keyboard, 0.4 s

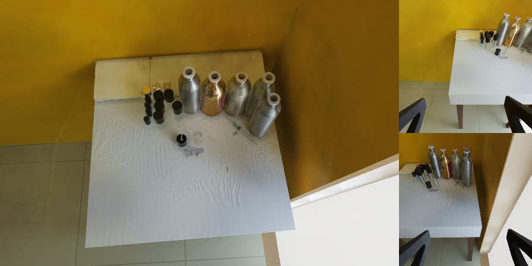R 234 578 -162, -7 37 93, 100 2 7, 89. L -246 573 -202, -6 37 93, 100 -2 7, 89. Base. Camera 889, 0 94 35, 100 0 0

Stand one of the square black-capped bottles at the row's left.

R> x1 B 18 7 -0.5
